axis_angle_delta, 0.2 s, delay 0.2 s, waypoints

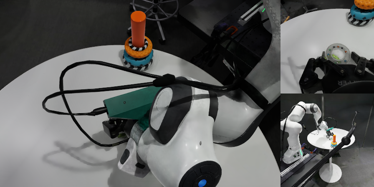R 620 -120 22, -10 -68 -73, -93 32 -17, 88. Camera 729 62 573, -30 -32 -90, -75 66 1

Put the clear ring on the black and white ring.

position: -0.2 0.1 0.2; rotation: -0.36 0.89 -0.28 0.9; gripper: 8.8
